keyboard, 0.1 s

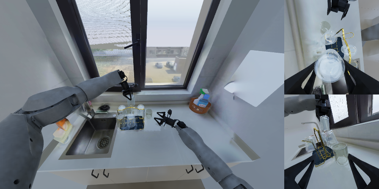R 135 575 478, -89 -11 44, 40 26 88, 89. L -97 433 563, 39 89 -26, -8 -25 -97, 65. Base. Camera 674, 0 58 82, 100 0 0

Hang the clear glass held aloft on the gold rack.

R> d2 f2 w3 i1 l2 L> d1 f1 s1 x11
